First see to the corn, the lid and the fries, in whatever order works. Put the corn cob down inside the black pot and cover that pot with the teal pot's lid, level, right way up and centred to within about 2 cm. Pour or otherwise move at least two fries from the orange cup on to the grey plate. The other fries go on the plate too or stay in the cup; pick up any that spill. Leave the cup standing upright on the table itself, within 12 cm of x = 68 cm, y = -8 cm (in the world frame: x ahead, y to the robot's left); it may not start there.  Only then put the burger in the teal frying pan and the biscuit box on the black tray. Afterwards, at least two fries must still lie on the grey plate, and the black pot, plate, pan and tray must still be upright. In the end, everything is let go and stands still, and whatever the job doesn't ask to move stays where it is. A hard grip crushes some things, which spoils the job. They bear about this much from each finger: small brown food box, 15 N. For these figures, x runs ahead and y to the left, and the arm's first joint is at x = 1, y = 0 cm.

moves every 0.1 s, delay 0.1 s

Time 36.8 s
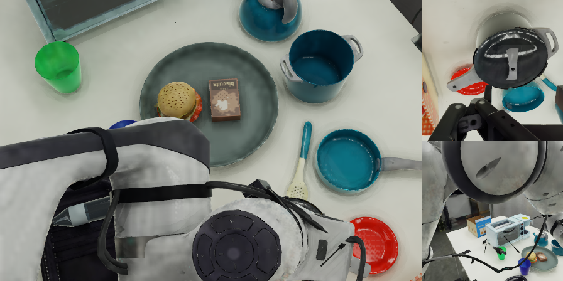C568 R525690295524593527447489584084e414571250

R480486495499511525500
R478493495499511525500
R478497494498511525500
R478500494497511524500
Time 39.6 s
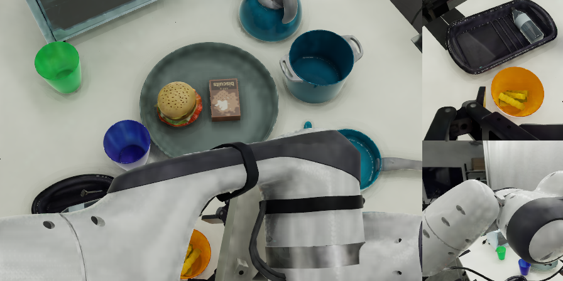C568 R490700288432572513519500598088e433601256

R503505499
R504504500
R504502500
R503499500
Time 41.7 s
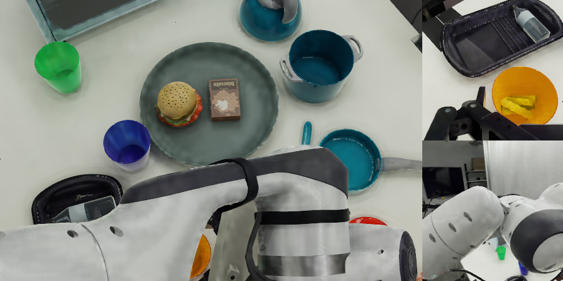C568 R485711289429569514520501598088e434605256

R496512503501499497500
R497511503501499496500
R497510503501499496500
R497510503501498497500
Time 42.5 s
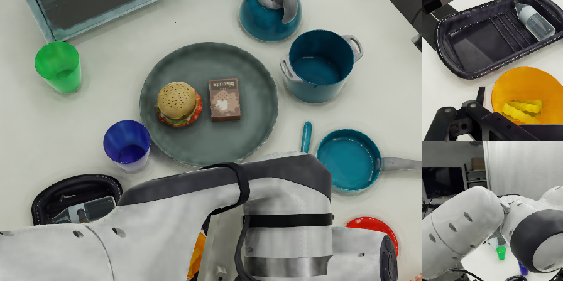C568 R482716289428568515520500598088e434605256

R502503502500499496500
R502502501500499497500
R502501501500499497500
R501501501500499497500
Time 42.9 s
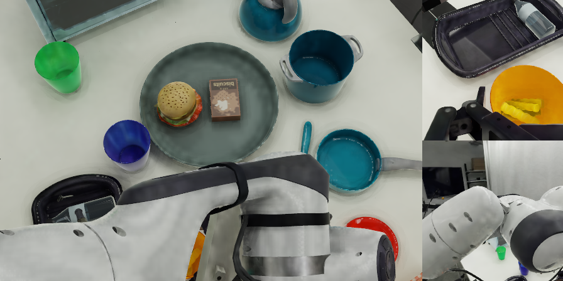C568 R483717290429569515521500598088e434604256

hold
hold
R499498498500499499460
R500499497500499500460
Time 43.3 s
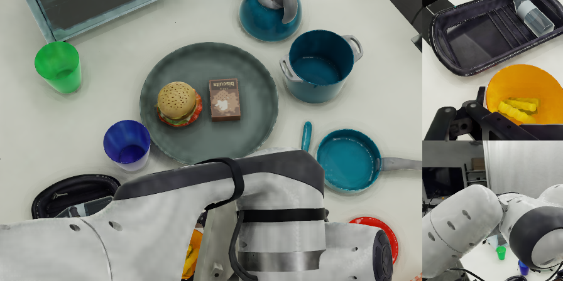C568 R483717290431571514520499598085e433603257

R500500497500499500460
R501501498500500500460
R500501499500500500460
R500501500500500500460
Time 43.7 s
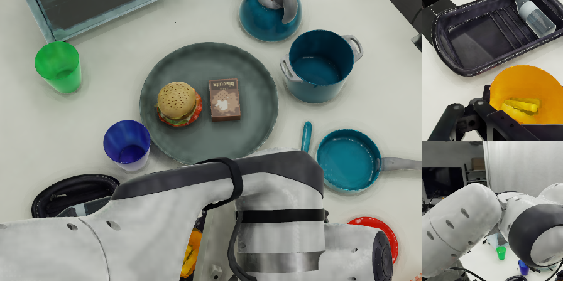C568 R483716290431571514519499598077e433602257

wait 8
R500483500
R500465500
R501458502496501495490
R500454503492501490490
R500461509487502485490
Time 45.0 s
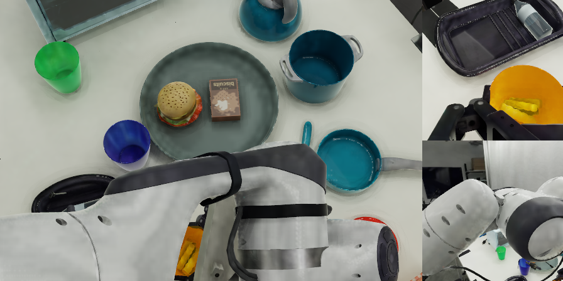C568 R485709290434574513519499598077e430596258

R500470513483503481490
R501478518481504478490
R502483522481504477490
R505486526482505477490
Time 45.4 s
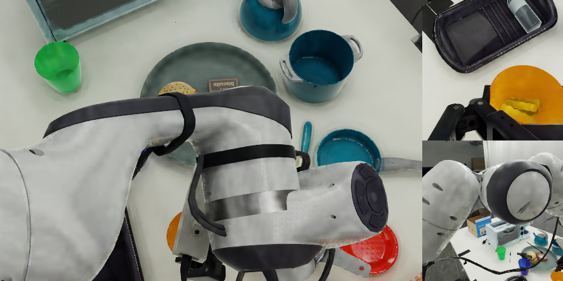C568 R488703296451587503523510597077e422584263

R507487528482505477490
R511491531483506476490
R513495534484506476490
R515500536484506475490
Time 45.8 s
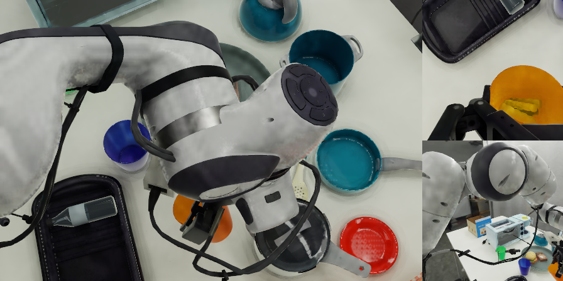C568 R491700306472595489530520593077e415577271

R516503538485506475490
R517506538485506475490
R518507539486507475490
R520510538487507474490
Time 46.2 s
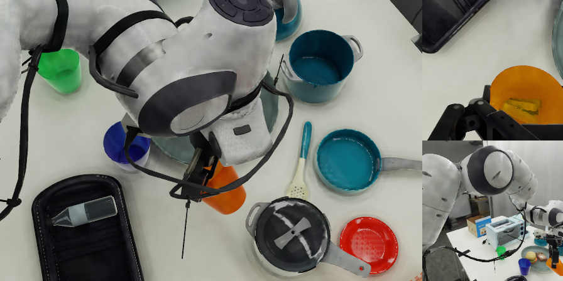C568 R495701318495597475539525589077e409577281

R521514537487506473490
R521516534488506473490
R520517532488505474490
R518513525491504480490
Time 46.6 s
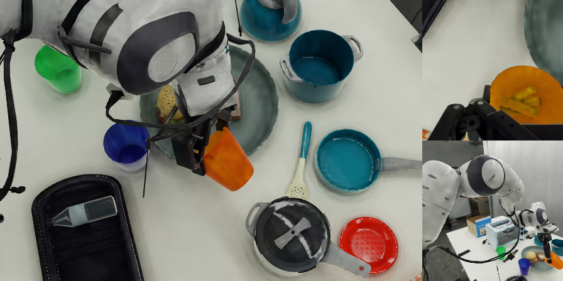C568 R498704326517591462549525583077e405580290

R517512521492504479490
R518511518492504477490
R516509514494504481490
R512510514493503479490
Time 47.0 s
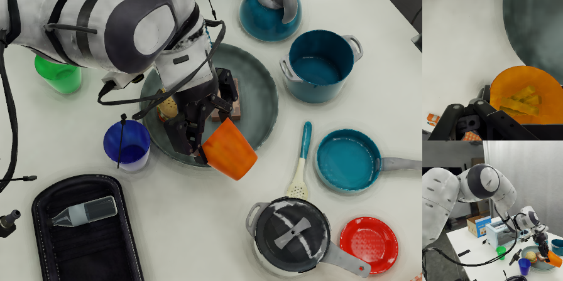C568 R500706330531583454556523580077e401585298

R510509513492503477490
R509508513491503473490
R506508514491503471490
R504506513491502470490
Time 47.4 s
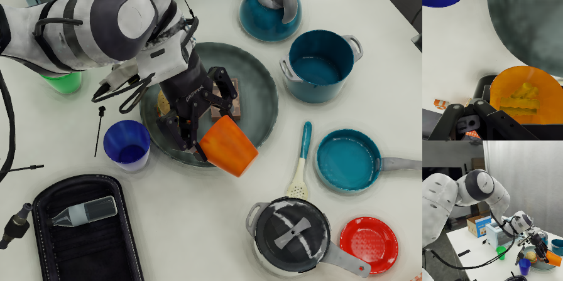C568 R500708331547571447562517576077e395590306

R503503512490502469490
R503499511490502469490
R503496511490502469490
R505496512493501476490
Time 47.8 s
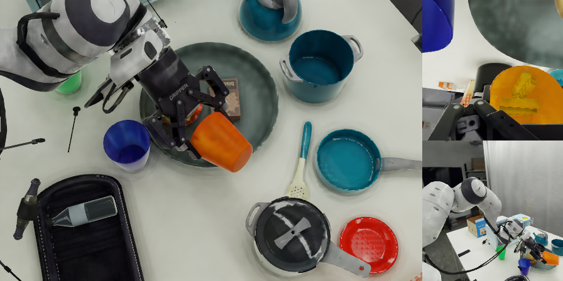C568 R499708332562551440567507574077e388597314

R506497512495500484490
R508498510497500490490
R509497508498500493490
R508497508499500494490
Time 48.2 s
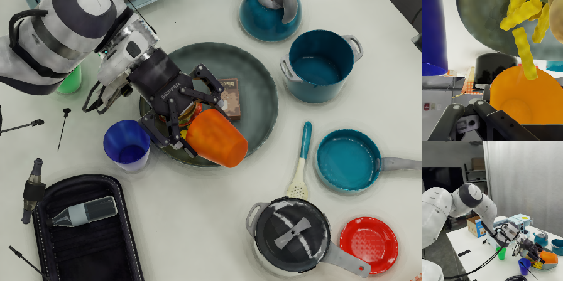C568 R499708333566543438567503574077e384602317

R506499508499500495490
R504502508499500496490
R502504507
R500505505
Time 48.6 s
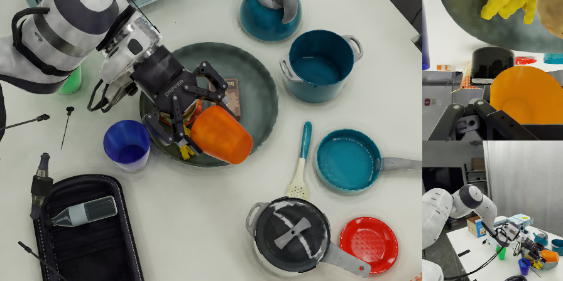C568 R501707334568539438567501574077e384603318

R500504503
hold
hold
R500498499
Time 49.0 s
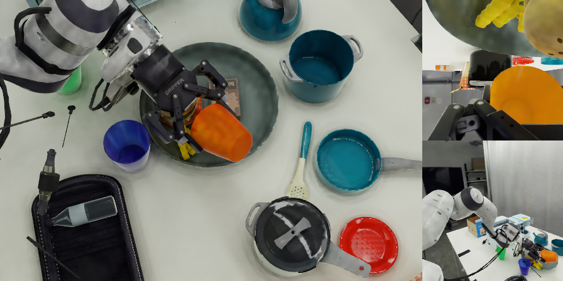C568 R501708335568538438567501574077e385605318

R499499499
R497499499
R497499500
R497499499
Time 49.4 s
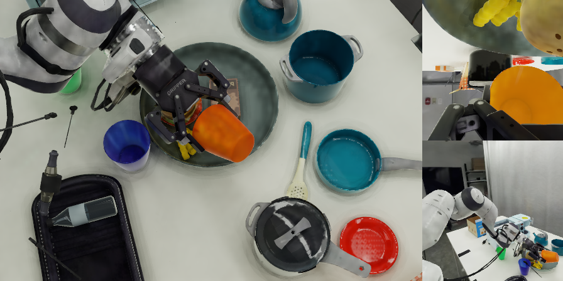C568 R501708335568538438567501574077e385605318

R498498499
R498498499
R498498499
R498498498
R498499498
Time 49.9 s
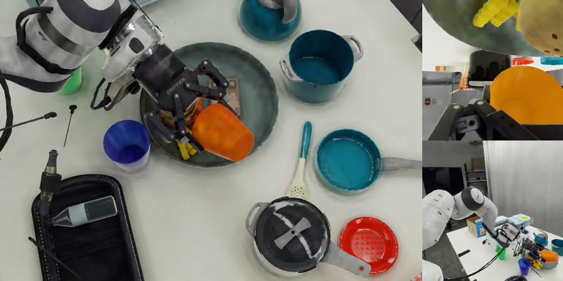C568 R501708336568539438567500574077e385605318

R498499498
R498500498
hold
hold
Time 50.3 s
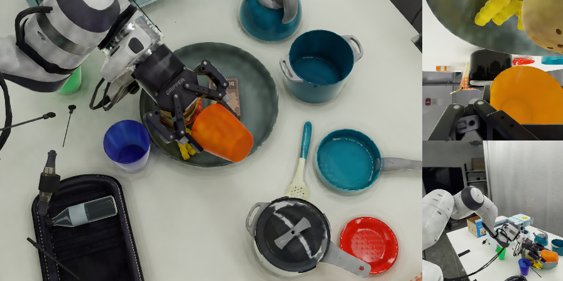C568 R501708335568539438568501574077e385604318

hold
hold
hold
R500500500498499504490
R500500500496498507490
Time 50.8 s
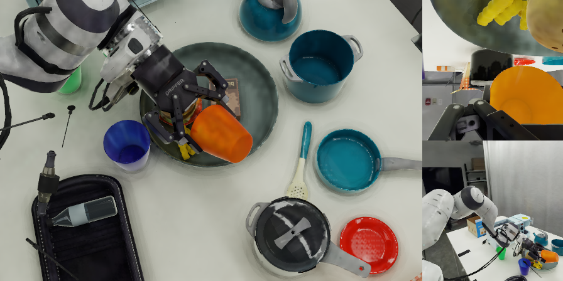C568 R501708335568539438567502574077e385604318

R501500499493497513490
R501501497491497518490
R502501495490497522490
R503502494489497524490
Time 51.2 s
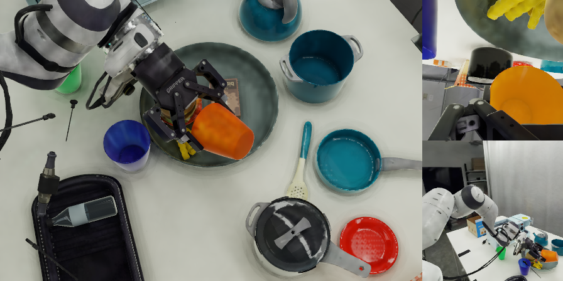C568 R500707335565543437561519577077e387602316

R504502495489497525490
R504502497489497525490
R505503498490496525490
R505504499490496524490
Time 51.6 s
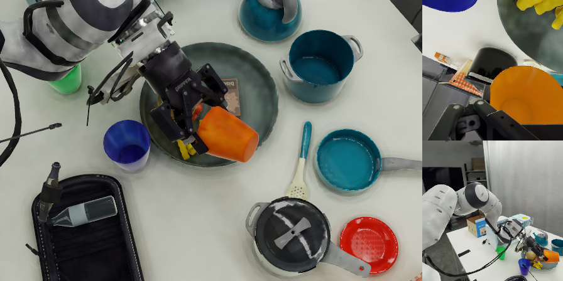C568 R501707333557551435549542576077e392599313

R505504499491495524490
R505504499491495525490
R505504499491495525490
R506503499491495525490
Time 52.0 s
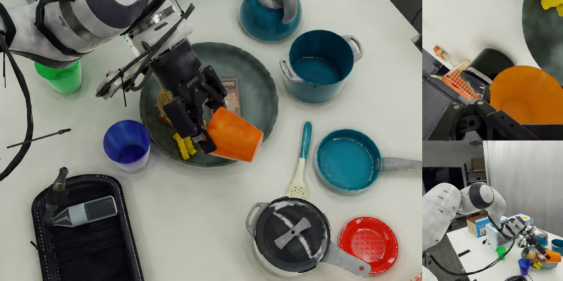C568 R502706332549557434531559574077e397599310

R506504499492494525490
R505504499493494525490
R504505497493494526490
R502506495493494526490
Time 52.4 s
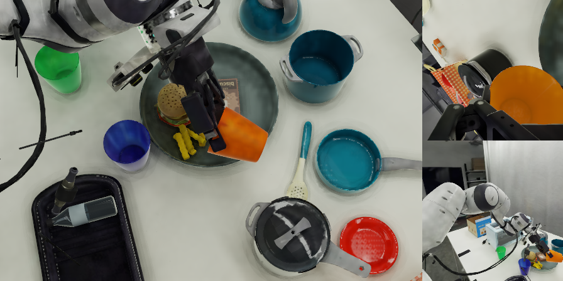C568 R503704331540562433508571570077e401599307

R500506493494493526490
R499507491494493525490
R496508488495493525490
R494507486495493526490
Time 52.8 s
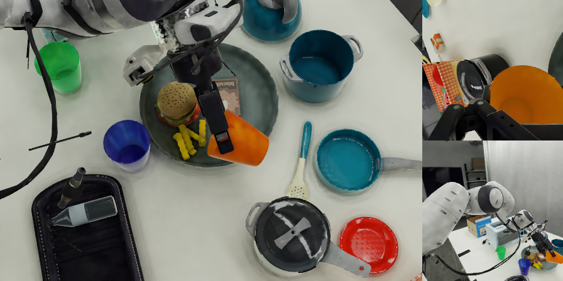C568 R503703328530566432483574565077e405599304

R492506483496493526490
R491505482497493526490
R489504481497493526490
R488504480498493526490
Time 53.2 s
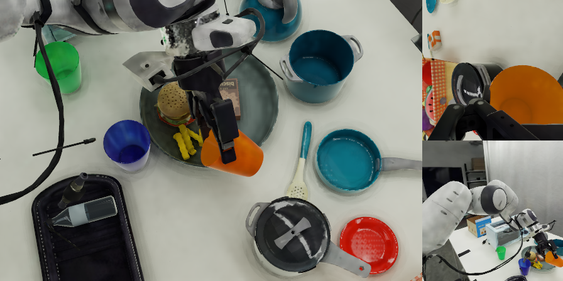C568 R500703324520569431458570558077e408598301

R486505479498492526490
R485507478499492526490
R484510477499492526490
R483512476499493527490
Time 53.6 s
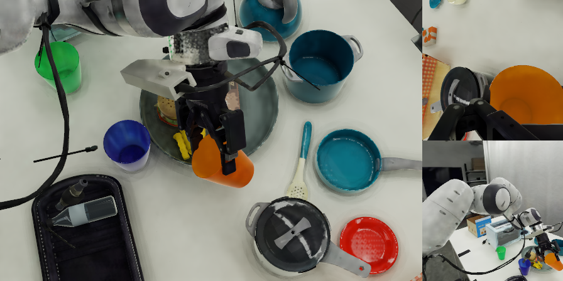C568 R497703318510571431435557550077e411597298

R483513477500493527490
R483514478501493526490
R485514480501493526490
R485514481502492526490
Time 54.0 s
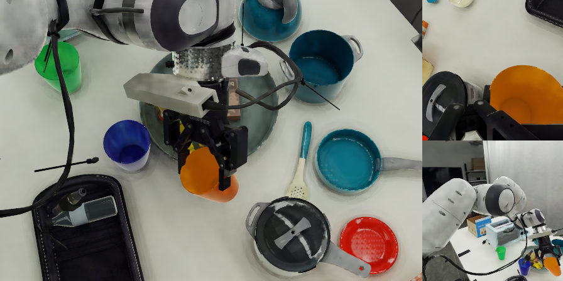C568 R493704312498572430418538542077e414597294

R487515484502492526490
R489516487503493526490
R491518491503493525490
R495521494503494525490
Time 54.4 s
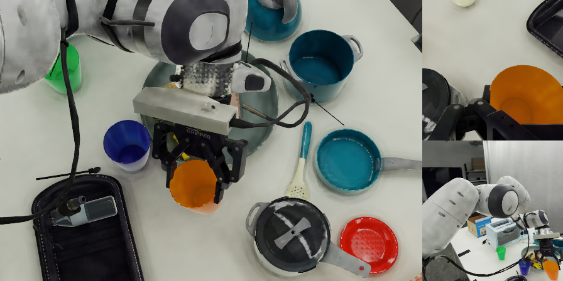C568 R489705308488571431406515532077e416597292

R499526498503497518490
R502531501502500511490
R502532502501502505490
R502530502501503503490
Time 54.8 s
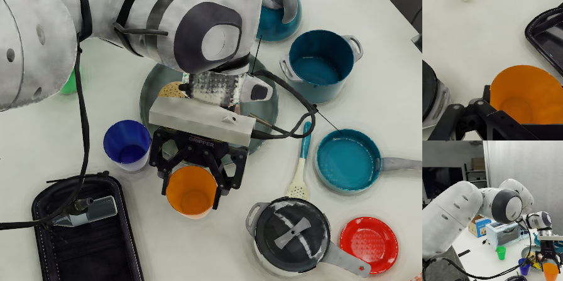C568 R489708307482571431403501526077e418601291

R502527503501504502490
R503525502501504501490
R503524502501504501490
R503524501501504501490
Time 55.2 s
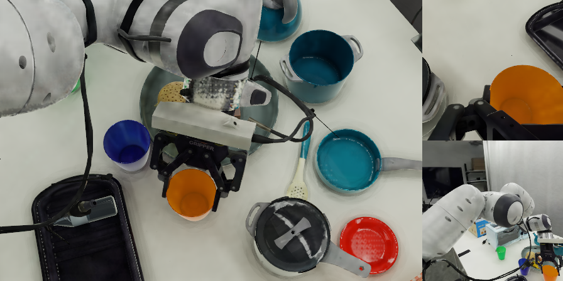C568 R488712307482570431403500526077e419604292

R503521501501504501490
R503519501501504501490
R503517501501504500490
R503516501501504500490
